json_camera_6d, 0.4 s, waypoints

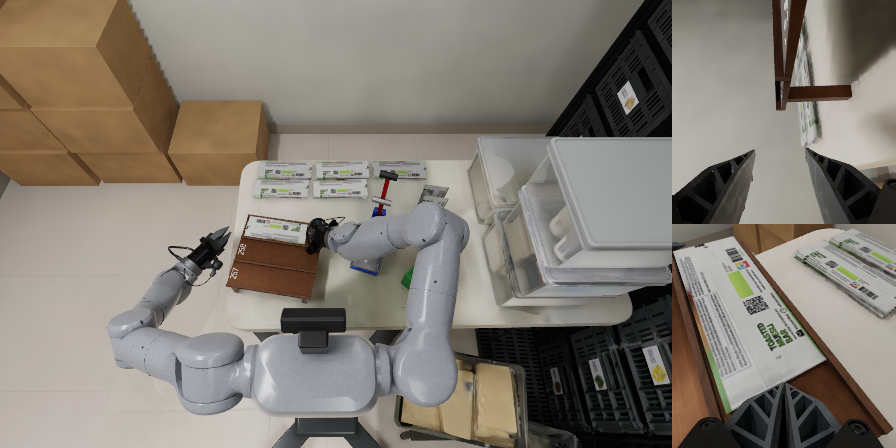R -93 36 1258, -56 -7 83, 63 -68 37, 0. L -378 23 1271, 57 -70 43, -3 50 87, 36. Camera 1212, 1 -48 -88
{"right": {"position": [-0.093, 0.036, 1.258], "rotation": [-0.540, -0.729, -0.422, 0.631, -0.682, 0.370], "gripper": 0.000}, "left": {"position": [-0.378, 0.023, 1.271], "rotation": [0.823, 0.506, -0.257, -0.035, 0.498, 0.867], "gripper": 0.036}}

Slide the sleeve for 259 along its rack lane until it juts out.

{"right": {"position": [-0.147, 0.031, 1.262], "rotation": [-0.541, -0.729, -0.420, 0.629, -0.682, 0.373], "gripper": 0.000}, "left": {"position": [-0.378, 0.023, 1.272], "rotation": [0.824, 0.504, -0.258, -0.034, 0.499, 0.866], "gripper": 0.036}}
